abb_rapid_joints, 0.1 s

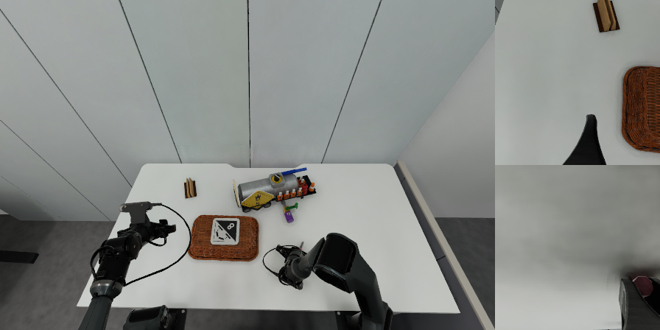R joints 59 121 -36 -87 40 -13, 249 -163 16, 54 -30 -78, 48 88 -1, 12. L joints 8 53 -36 -3 37 2, 257 343 256, 61 7 -79, 12 -99 0, 60. Camera -60 24 955, 63 2 -77, 1 -100 -2
T_ROB_R: MoveAbsJ [58.7,121.2,-36.2,-86.7,40.3,-13.2], vmax, fine, tool0;
T_ROB_R: g_MoveTo 11.9;
T_ROB_L: MoveAbsJ [8.5,53.3,-36.4,-3.4,36.5,2.4], vmax, fine, tool0;
T_ROB_L: g_MoveTo 60.1;

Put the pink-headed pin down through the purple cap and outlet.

T_ROB_R: MoveAbsJ [58.6,117.5,-35.8,-82.6,40.5,-18.6], vmax, fine, tool0;
T_ROB_R: g_MoveTo 0.0;
T_ROB_L: g_MoveTo 60.5;
